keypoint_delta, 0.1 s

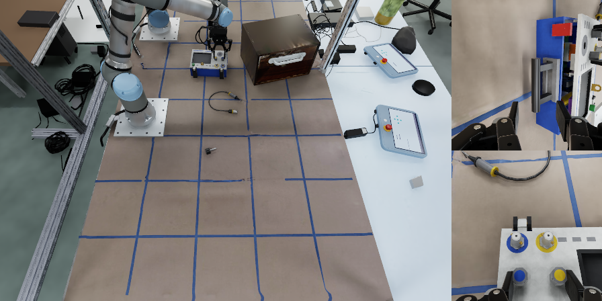R -40 915 1127, -4 90 -44, -100 -1 7, 56. L -90 907 1301, -4 71 -71, -5 -71 -71, 43. Camera 1006, 0 87 49, 100 0 0

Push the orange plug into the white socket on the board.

R500507507460494492540495486 L500500500500503503500497497
